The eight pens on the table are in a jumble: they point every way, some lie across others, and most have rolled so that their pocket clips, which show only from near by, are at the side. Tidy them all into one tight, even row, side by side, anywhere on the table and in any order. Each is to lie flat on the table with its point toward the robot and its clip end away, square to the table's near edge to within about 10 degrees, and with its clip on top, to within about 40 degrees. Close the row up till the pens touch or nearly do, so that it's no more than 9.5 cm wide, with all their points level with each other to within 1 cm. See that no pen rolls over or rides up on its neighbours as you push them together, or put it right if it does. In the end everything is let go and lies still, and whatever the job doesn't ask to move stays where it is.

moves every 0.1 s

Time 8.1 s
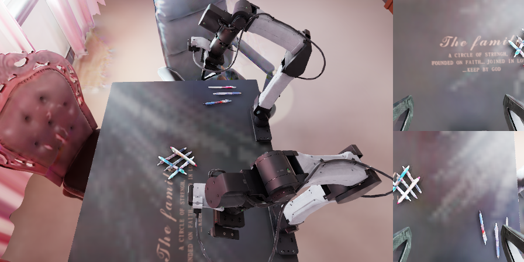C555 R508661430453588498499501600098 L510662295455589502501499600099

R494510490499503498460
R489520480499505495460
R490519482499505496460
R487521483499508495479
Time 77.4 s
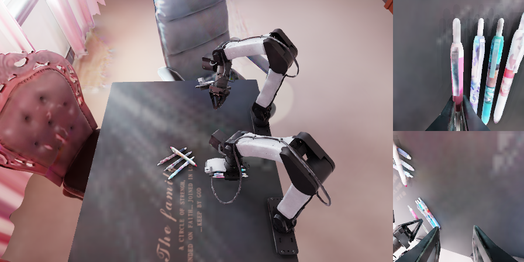C555 R524713427484582445546556569037 L535733352502600499499501600008

R478505477511505496500 L497509503
R476507478512506495500 L498508503
R475508478513507495500 L499508502
R475508479513508496500 L500508502
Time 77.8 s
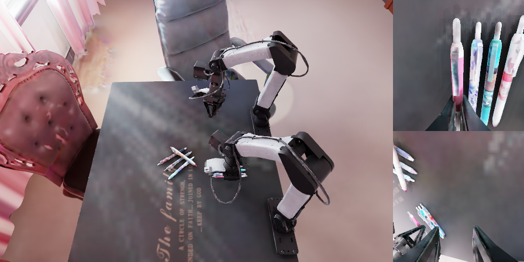C555 R519715416489587452548547574037 L534734352501600500499500600008

R474507481514509497500 L500511501
R472506482514509497500 L500512501
R470505483514508498500 L500510501
R467505483514508498500 L499506502
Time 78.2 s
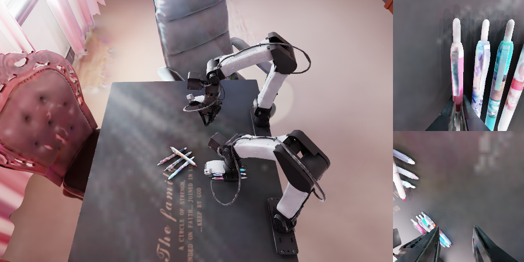C555 R514717407493592461552537577037 L535738352502600499499501600008

R467504483514508499500 L499503502
R468503482514508500500 L499502502
R469503482514507500500
R469503483514507500500
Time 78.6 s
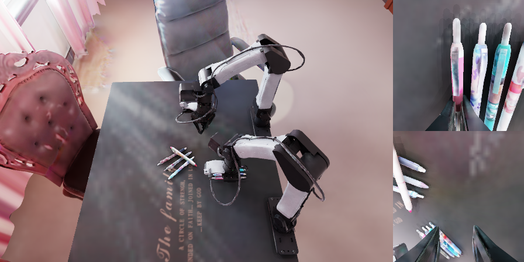C555 R507718399496595470556527579037 L534738353501600500499500600008

R470503483513507500500
R472503484513506501500
R474503484512506501500 L501500500500500499508
R475503484512505500500 L501500500500500500508
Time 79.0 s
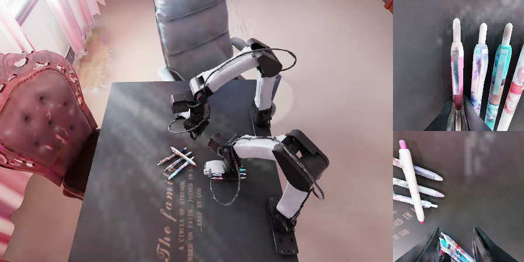C555 R501720392496598479559519579037 L534738353501600500499500600012

R477503485512505499500 L500498501500500500506
R478503485512504499500 L500496501
R481503486512504499500 L499486502
R483504487512504499500 L499476503
